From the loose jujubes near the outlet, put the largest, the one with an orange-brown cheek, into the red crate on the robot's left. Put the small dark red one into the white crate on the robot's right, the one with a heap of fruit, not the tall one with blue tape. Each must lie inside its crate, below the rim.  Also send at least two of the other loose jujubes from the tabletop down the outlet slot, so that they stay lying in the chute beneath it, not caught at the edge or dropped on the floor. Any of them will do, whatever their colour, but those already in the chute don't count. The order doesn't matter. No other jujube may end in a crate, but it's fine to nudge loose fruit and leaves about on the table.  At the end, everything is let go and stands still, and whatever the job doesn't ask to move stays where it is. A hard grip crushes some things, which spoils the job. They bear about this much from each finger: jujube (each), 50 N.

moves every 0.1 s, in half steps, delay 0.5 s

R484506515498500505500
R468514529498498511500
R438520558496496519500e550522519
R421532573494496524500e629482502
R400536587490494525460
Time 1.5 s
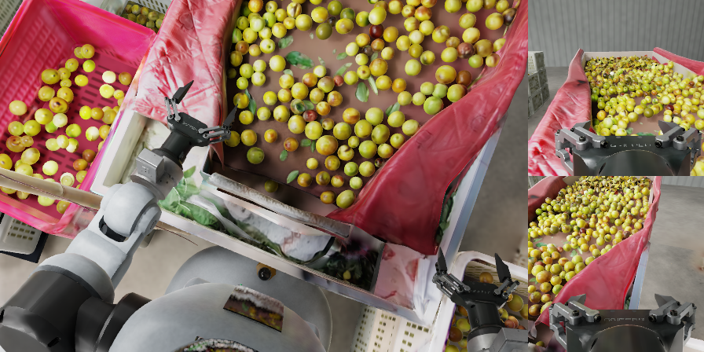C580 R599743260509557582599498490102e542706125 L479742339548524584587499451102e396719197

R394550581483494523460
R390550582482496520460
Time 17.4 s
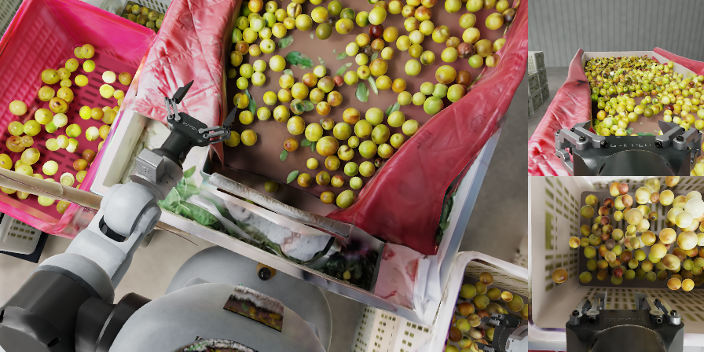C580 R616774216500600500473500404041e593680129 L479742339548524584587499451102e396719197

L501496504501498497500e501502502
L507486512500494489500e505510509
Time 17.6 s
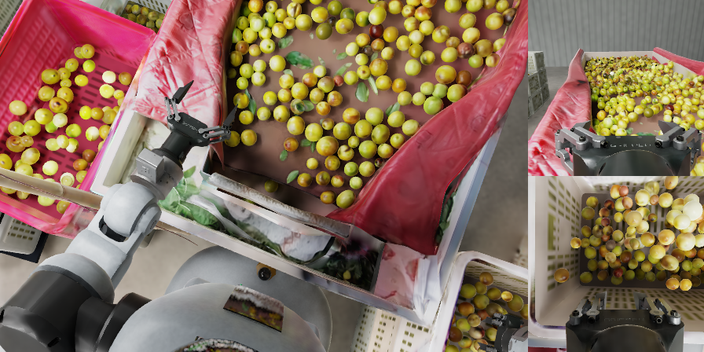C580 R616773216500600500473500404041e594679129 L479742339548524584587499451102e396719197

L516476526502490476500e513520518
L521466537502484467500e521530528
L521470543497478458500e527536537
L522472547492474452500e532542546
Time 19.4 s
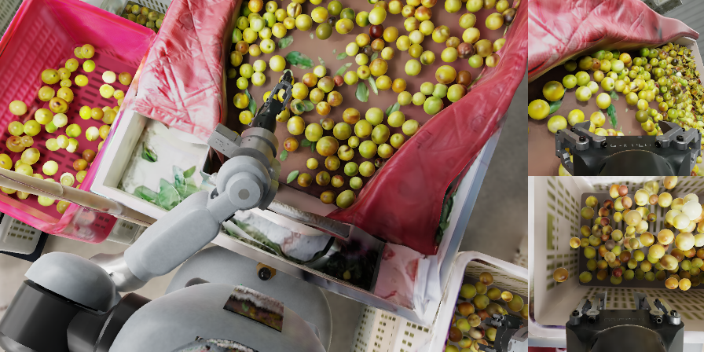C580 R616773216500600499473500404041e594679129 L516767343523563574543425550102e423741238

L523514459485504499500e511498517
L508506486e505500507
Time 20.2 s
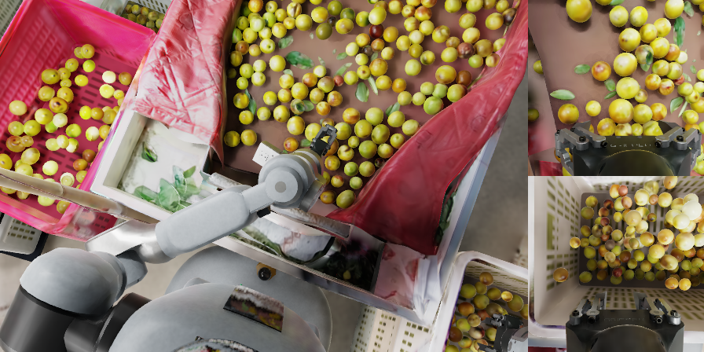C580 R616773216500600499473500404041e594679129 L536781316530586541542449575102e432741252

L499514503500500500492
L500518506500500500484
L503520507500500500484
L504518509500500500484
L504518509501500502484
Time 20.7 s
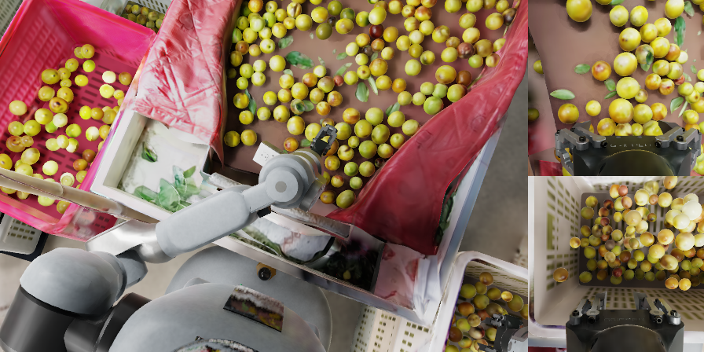C580 R616773216500600499473500404041e594679129 L536781316530586541542449575100e432741252

L504518509501500502484
L506518511500500500484
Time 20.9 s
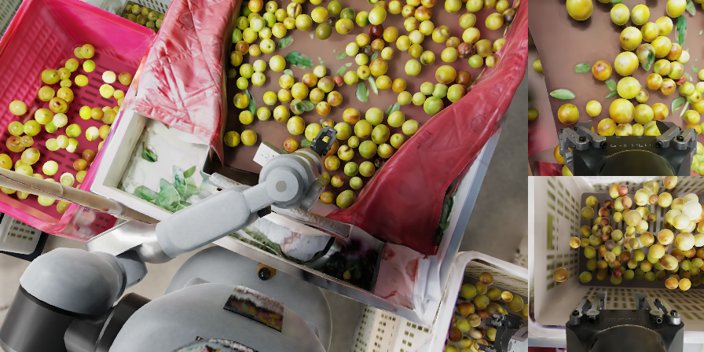C580 R616773216500600499473500404041e594679129 L536783317531586541542449575092e432741252

L505518509500500500488
L504518511500500500493
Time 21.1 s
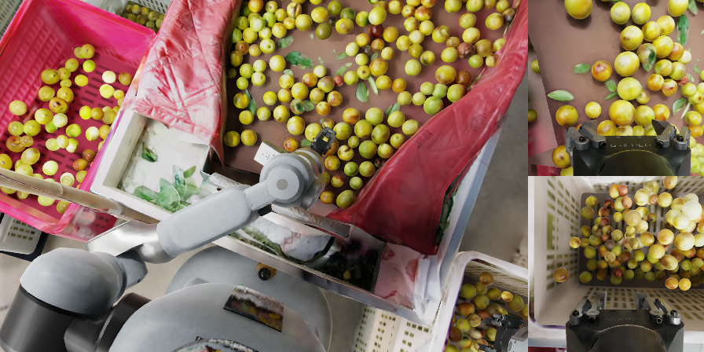C580 R616773216500600499473500404041e594679129 L537785317531586541542449575080e432742252

L506516511
L504516511
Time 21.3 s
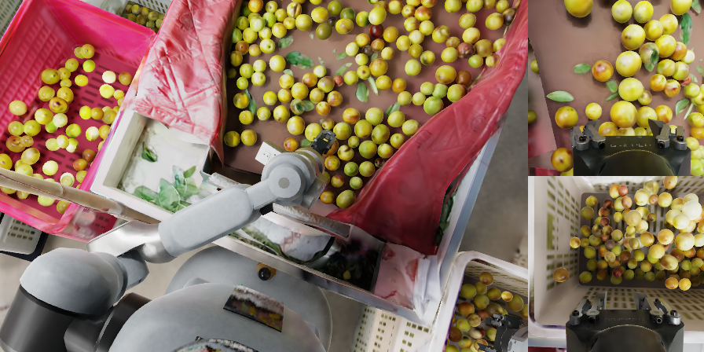C580 R616773216500600499473500404041e594679129 L537787318530586541542450576069e433742252

L505518509
L505518509
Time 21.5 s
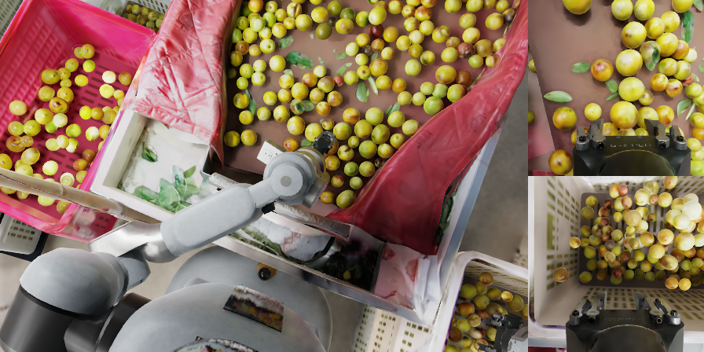C580 R616773216500600499473500404041e594679129 L538788319530586541542450576060e433742252

L504514509e499498513
L501506508500500500492e497498514
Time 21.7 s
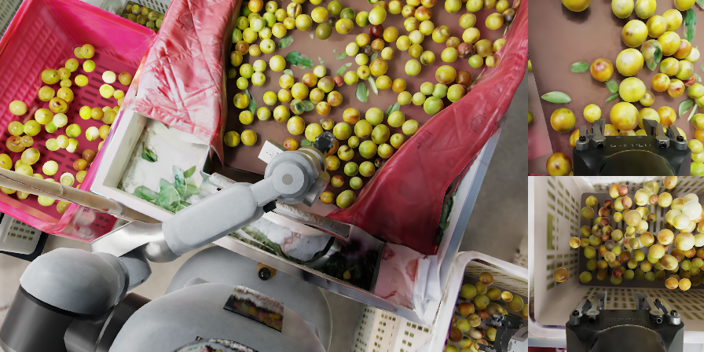C580 R616773216500600499473500404041e594679129 L539790320530586540542450576057e434742252

L498504505501500502492
L498502501501500502484
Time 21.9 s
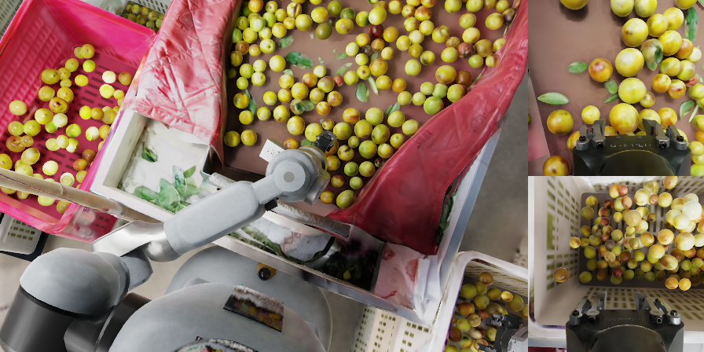C580 R616773216500600499473500404041e594679129 L539792320530586540542450576057e435742252

L498500501500500500484
L498500501500500500484
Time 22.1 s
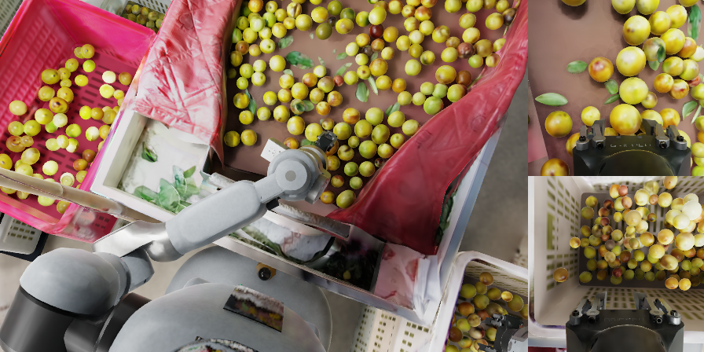C580 R616773216500600499473500404041e594679129 L540793321531586540542450576057e435742252

L501500502502500499492
L493478492502500499492
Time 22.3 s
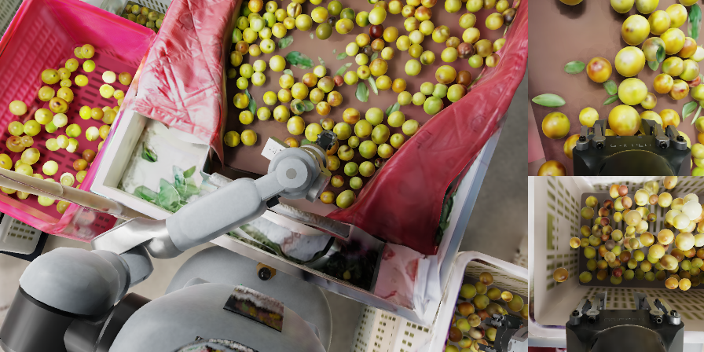C580 R616773216500600499473500404041e594679129 L540794321530586540542450576051e435741253

L484458480500500500492
L474432482502498499490
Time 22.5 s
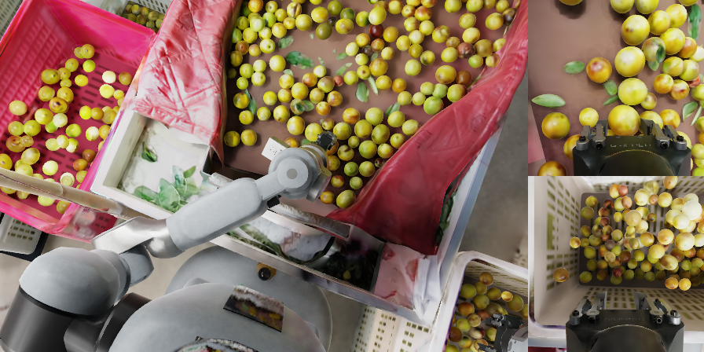C580 R616773216500600499473500404041e594679129 L540794321530586540542450576049e435741253

L465422486504496499490
L435416510506484500490
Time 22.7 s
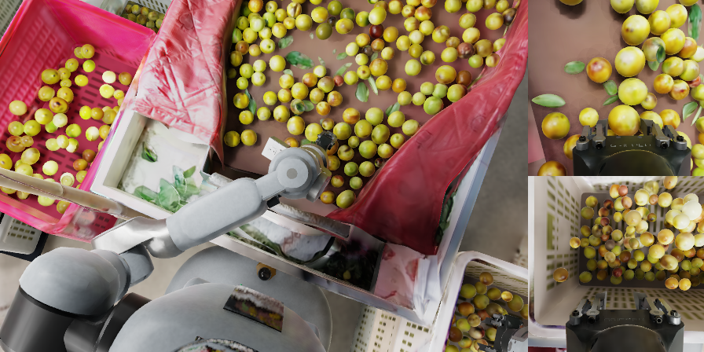C580 R616773216500600499473500404041e594679129 L540794322530586541542450576049e434741253

L411414531508476499490
L397420554510470498490e481504456
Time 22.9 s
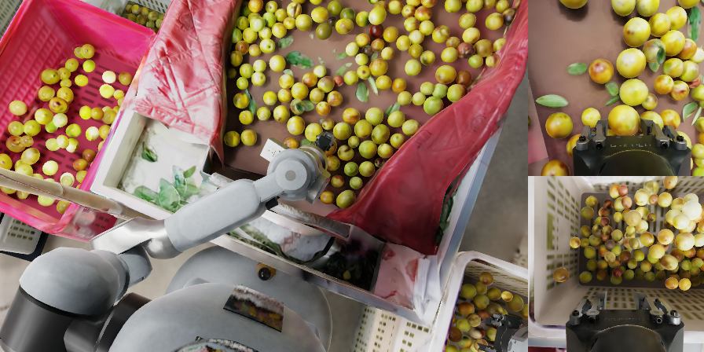C580 R616773216500600499473500404041e594679129 L538790319530587540542451576049e433741253

L391430563511466496490e502512426
L388446560511462494490
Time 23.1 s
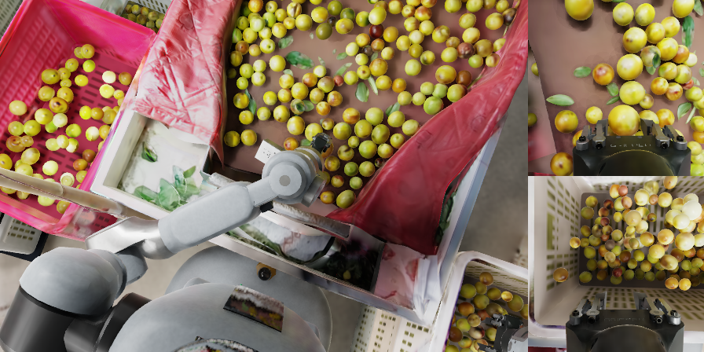C580 R616773216500600499473500404041e594679129 L534783318528587541541450576049e430741254

L383452568511460494490
L381458569510460492490e522506440
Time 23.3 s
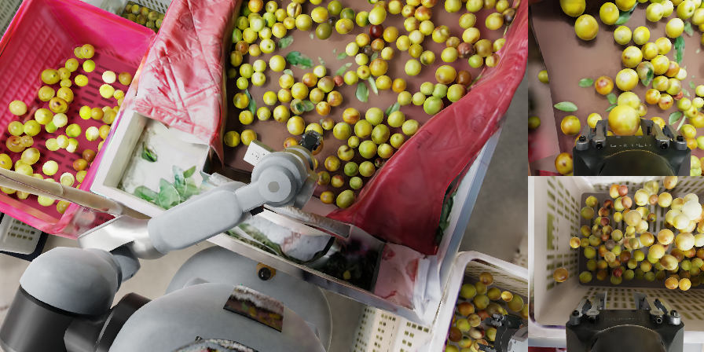C580 R616773216500600499473500404041e594679129 L524775321524586545535449578049e427741253

L379464570510460492490e528506449
L376470568508458493490
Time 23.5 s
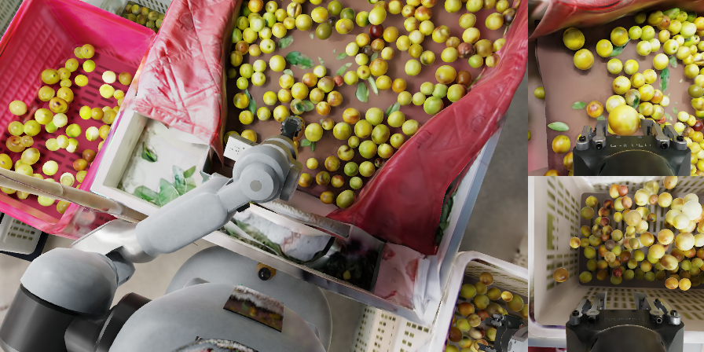C580 R616773216500600499473500404041e594679129 L513768327519584551525445580049e426741248

L375472571507456491490
L375476571507456489490e530504495
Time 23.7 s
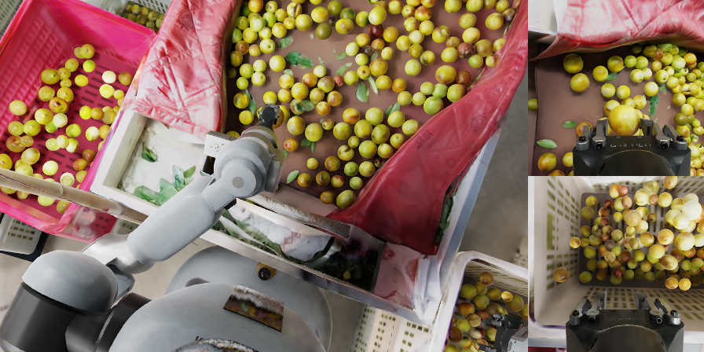C580 R616773216500600499473500404041e594679129 L501764334512581557512442580049e426742242

L372482570506456487490e540504500
L373490565503456486490
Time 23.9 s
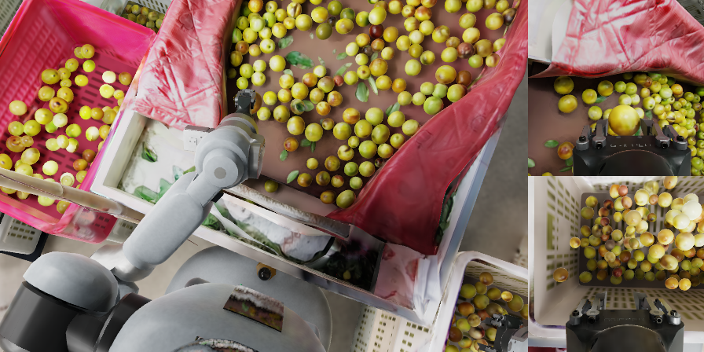C580 R616773216500600499473500404041e594679129 L489760341506579561499439579049e428742237

L368494565503454484490
L367502561499452481490e544500548
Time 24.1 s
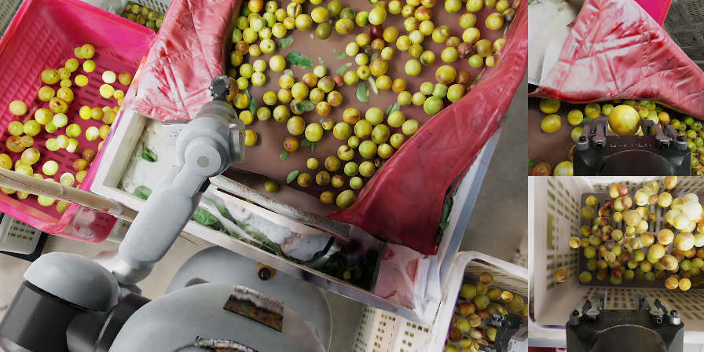C580 R616773216500600499473500404041e594679129 L476758348499578563484438577049e430742236

L364508558495452481490e553498561
L368520552491452476490
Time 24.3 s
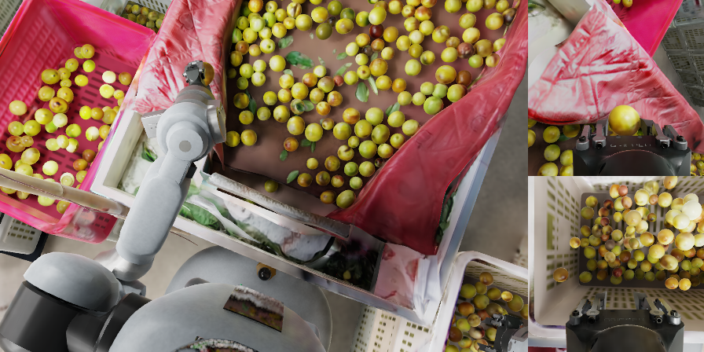C580 R616773216500600499473500404041e594679129 L463756355493577564470437572049e433743237

L367530548488452475490
L370550541482454470490e589468610
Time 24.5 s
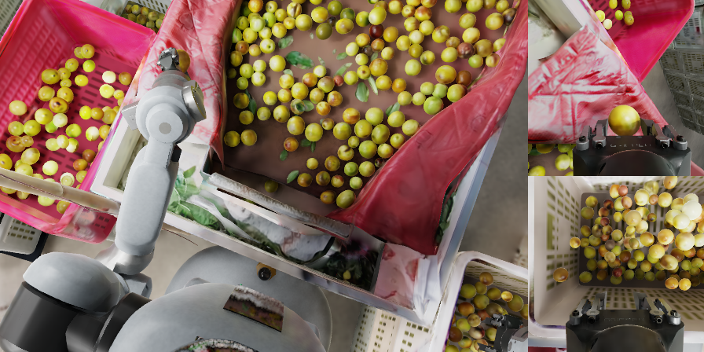C580 R616773216500600499473500404041e594679129 L450755361487577563455439565049e436743240

L376566534479456467490e626444634
L405596521477460462490
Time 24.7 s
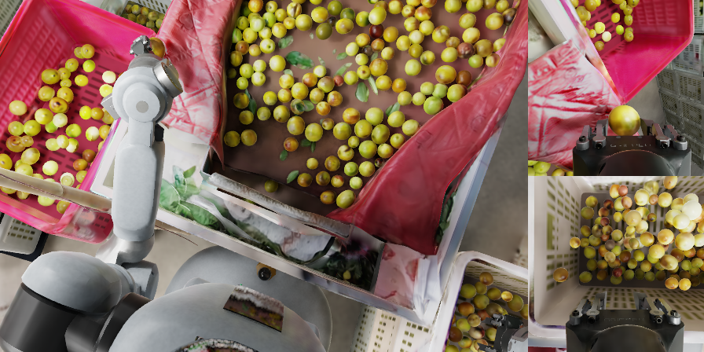C580 R616773216500600499473500404041e594679129 L436755367482579559440444557049e440743246

L415612513476466464490
L432630500474474471490e475464576
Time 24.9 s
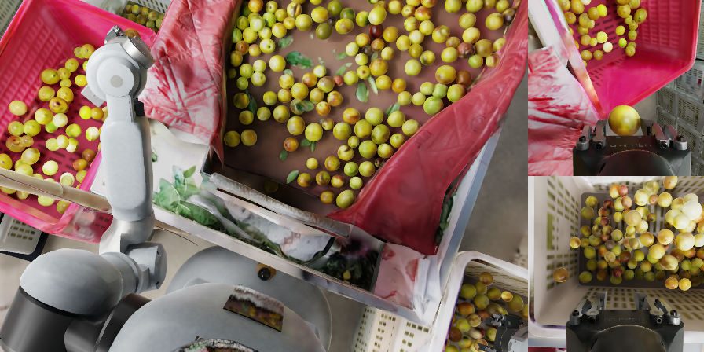C580 R616773216500600499473500404041e594679129 L423758372480583552426452547049e445741255

L454640498478482476490e484462566
L483648496484488480490
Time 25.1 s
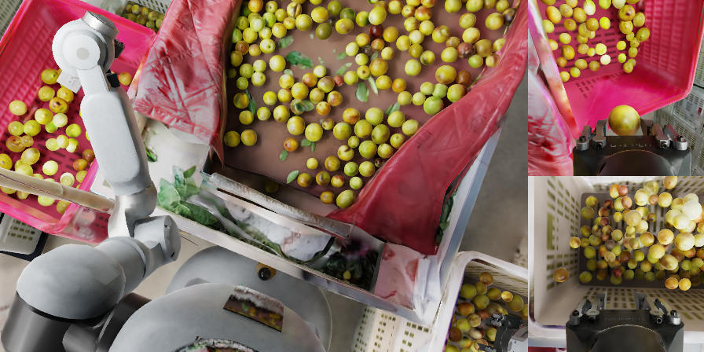C580 R616773216500600499473500404041e594679129 L409763376482588543415464537049e453737267

L486650490485492484490
L496646491489496489490
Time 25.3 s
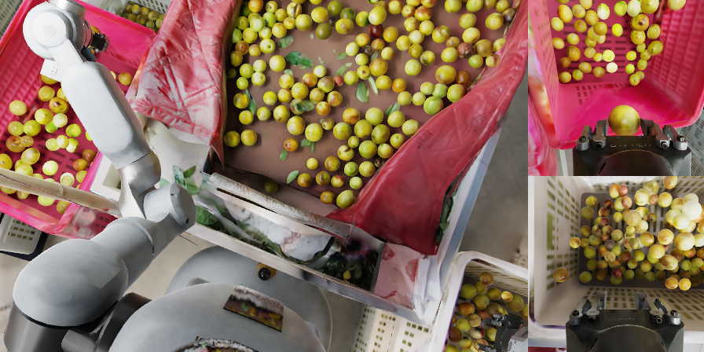C580 R616773216500600499473500404041e594679129 L400774378488593534407478528049e454732278

L502640495493498494490e479486523
L511620494e484486521
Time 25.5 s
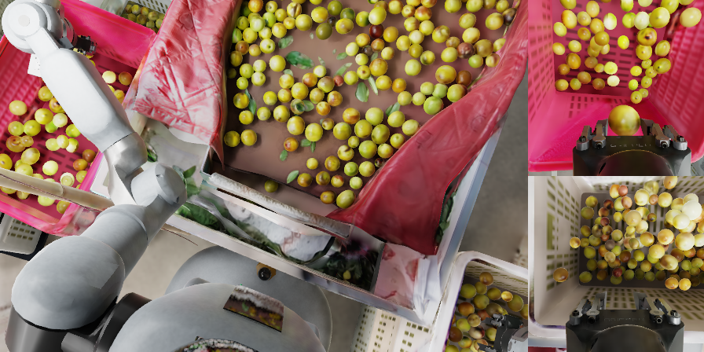C580 R616773216500600499473500404041e594679129 L394787378494596527403487522049e451729284

L516600496
L508570499
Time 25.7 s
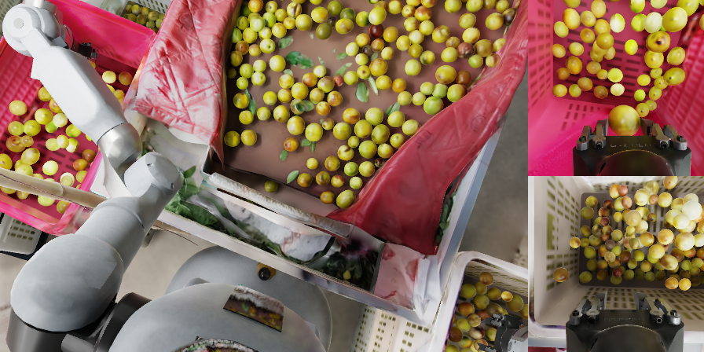C580 R616773216500600499473500404041e594679129 L392802377498597522402493519049e448727287

L506548498
L504522500
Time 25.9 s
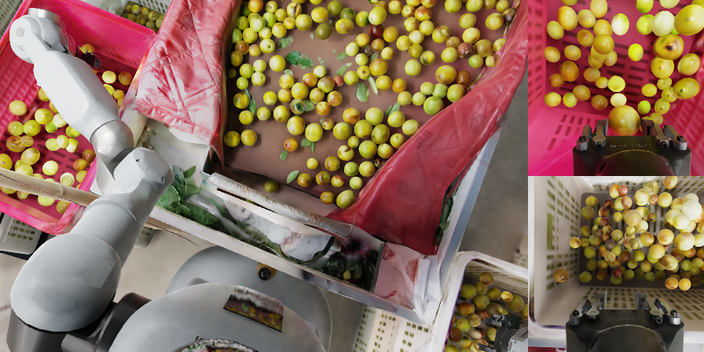C580 R616773216500600499473500404041e594679129 L390816377498598520402494518049e446726289

L501506502
hold
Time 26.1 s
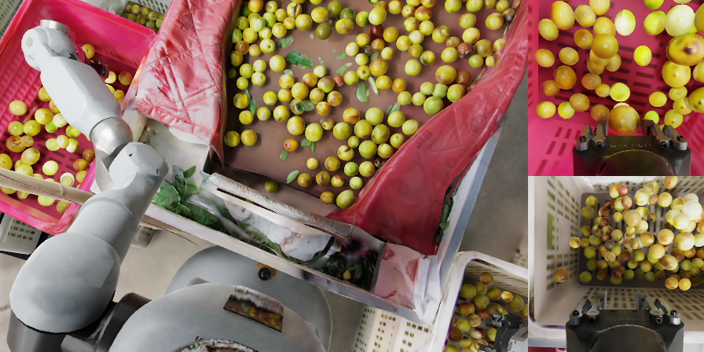C580 R616773216500600499473500404041e594679129 L391826377499598520402495518049e444725291

hold
hold
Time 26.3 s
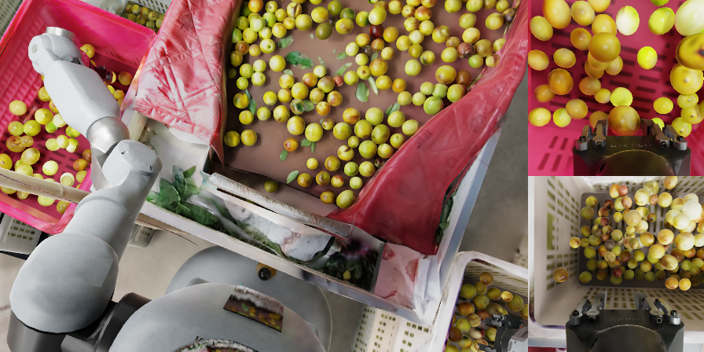C580 R616773216500600499473500404041e594679129 L392831377500598520402496518049e442724291

hold
L498498501502500499514
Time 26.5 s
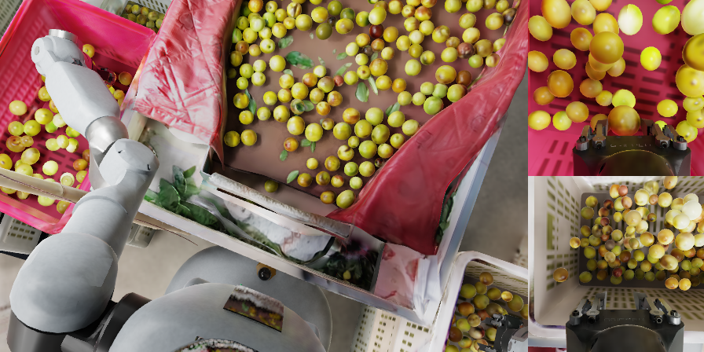C580 R616773216500600499473500404041e594679129 L392832376500598519402496518049e441724292

L500498500502500499513
L499474498500500500510
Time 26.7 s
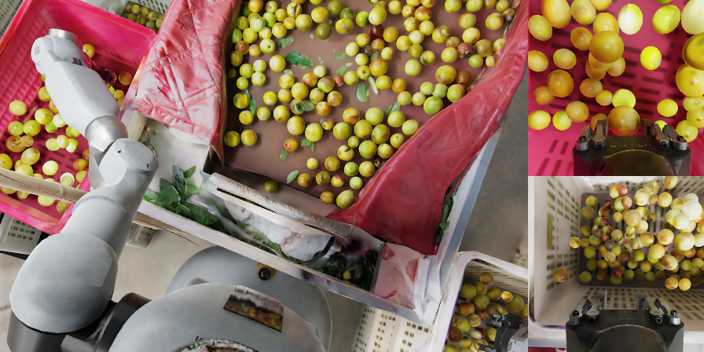C580 R616773216500600499473500404041e594679129 L392832376500598519402496518049e441724292

L503452497
L493426505501500504500
L488412509504498505500e539496500
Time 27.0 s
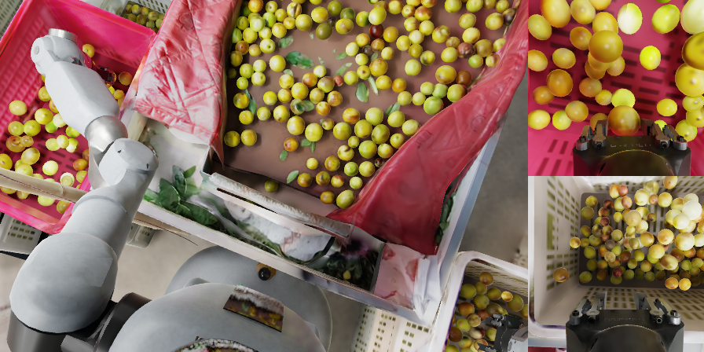C580 R616773216500600499473500404041e594679129 L392832377500598520402496518051e441724292

L486388520515498507500e558498495
L486366531525496510500
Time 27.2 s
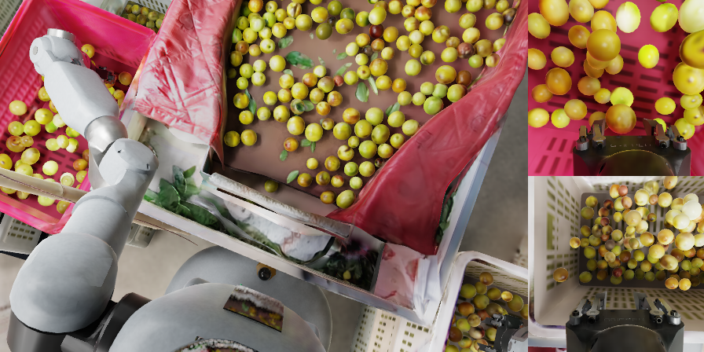C580 R616773216500600499473500404041e594679129 L393830376501598520402497518060e442724291

L478360527525494514500
L478360527524496512500
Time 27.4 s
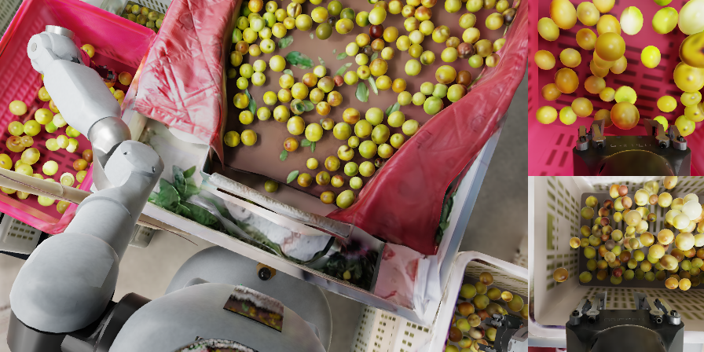C580 R616773216500600499473500404041e594679129 L393824376501598519402497519060e445725291

L485380523516498509500
L486400518508498505500
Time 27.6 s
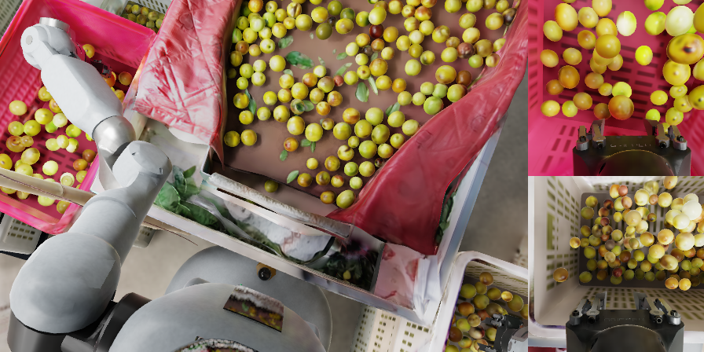C580 R616773216500600499473500404041e594679129 L393814378499597523402495519060e450725290

L495430515
L493452509
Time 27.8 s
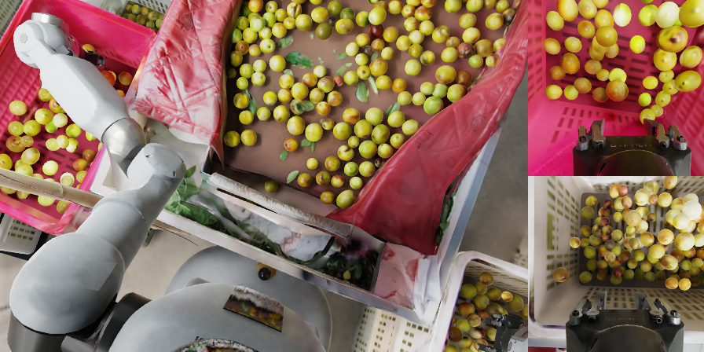C580 R616773216500600499473500404041e594679129 L391800381495595531402489516060e456725289

L494478502e512484515
L498492501e514488510
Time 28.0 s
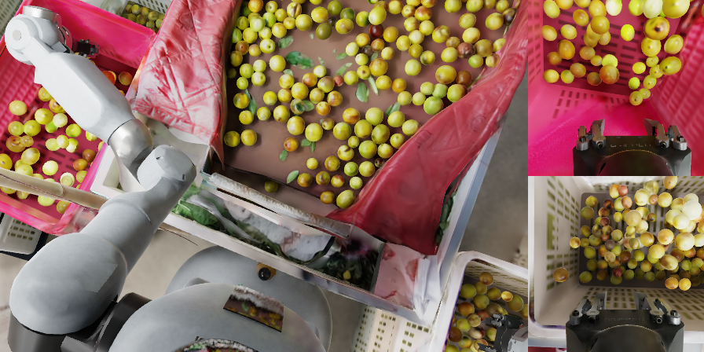C580 R616773216500600499473500404041e594679129 L390788383491593537402485515060e458724289

hold
hold
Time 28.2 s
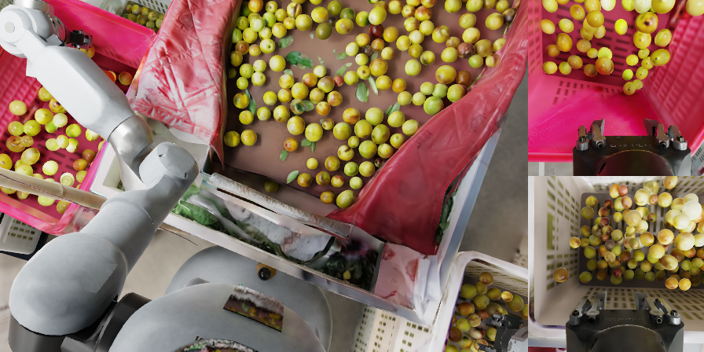C580 R616773216500600499473500404041e594679129 L390780385491592539402485515060e459723290

hold
hold
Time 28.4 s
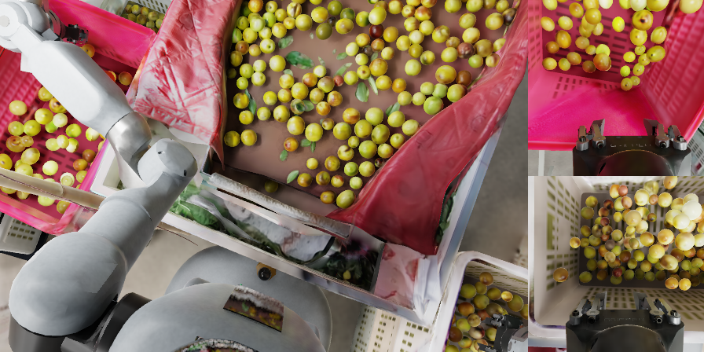C580 R616773216500600499473500404041e594679129 L388777386491592538402484514060e459721292

hold
hold
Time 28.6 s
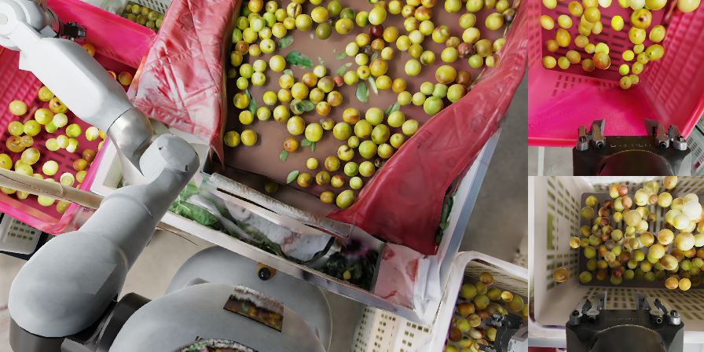C580 R616773216500600499473500404041e594679129 L389777386491592539402484514060e460721293

hold
hold
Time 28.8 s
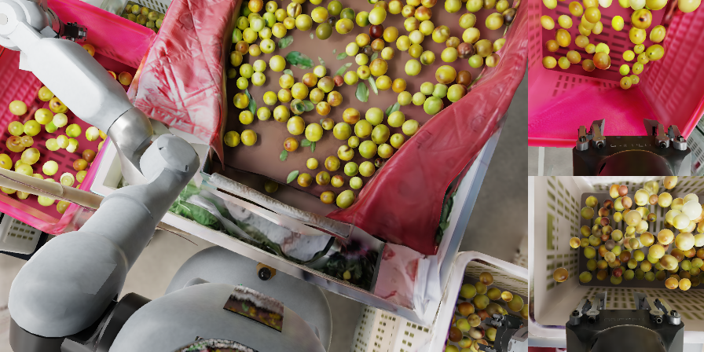C580 R616773216500600499473500404041e594679129 L389777386491592539402484514060e460721293

hold
hold
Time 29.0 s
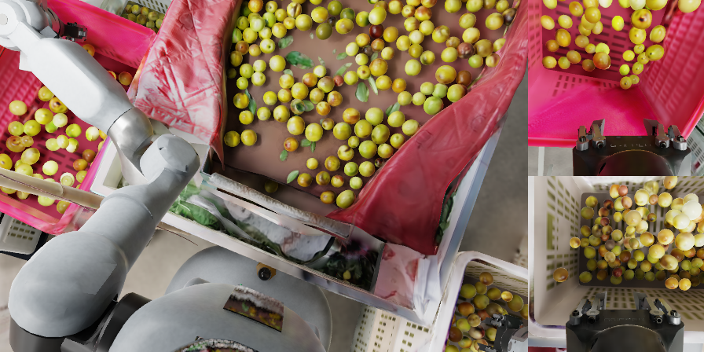C580 R616773216500600499473500404041e594679129 L389777386491592539402484514060e460721293

hold
hold
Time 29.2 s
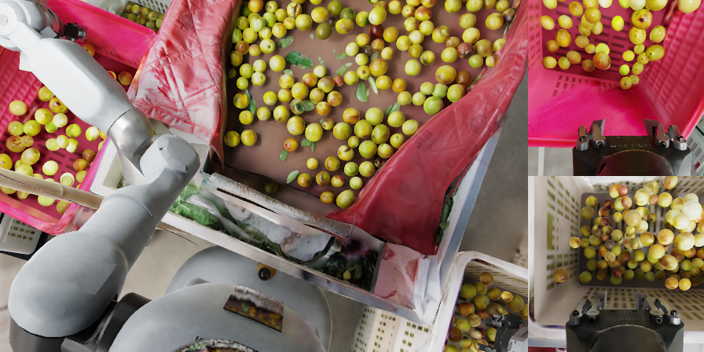C580 R616773216500600499473500404041e594679129 L389777386491592539402484514060e460721293

hold
hold
